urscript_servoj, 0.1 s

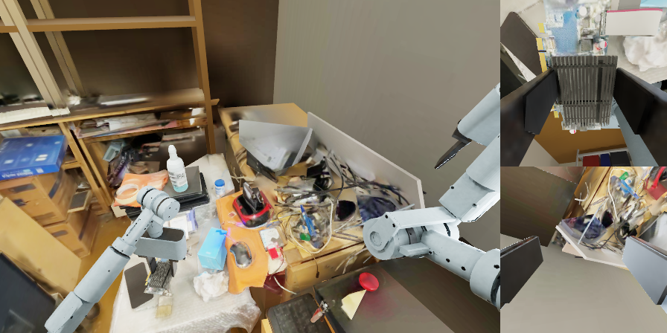R joints -13 107 -89 118 -40 -156 14, 485 -424 548, 39 -4 -92, 62 75 24, 88. L joints -126 -95 121 -92 -6 119 -27, 532 273 133, -3 8 -100, -10 -99 -7, 58. Base. Camera 117 2 835, 81 0 -59, 0 -100 0
servoj([-0.2317, 1.8592, -1.5464, 2.0599, -0.7068, -2.7278, 0.2410]) # right
rq_move(1) # right
servoj([-2.2041, -1.6614, 2.1140, -1.5991, -0.1076, 2.0769, -0.4795]) # left
rq_move(87) # left
set_base([0.000, 0.000, 0.0000])

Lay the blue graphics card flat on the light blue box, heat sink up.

servoj([-2.2867, -1.7224, 2.0869, -1.5474, -0.1117, 2.0992, -0.5398]) # left
rq_move(104) # left
set_base([0.000, 0.000, -0.0005])
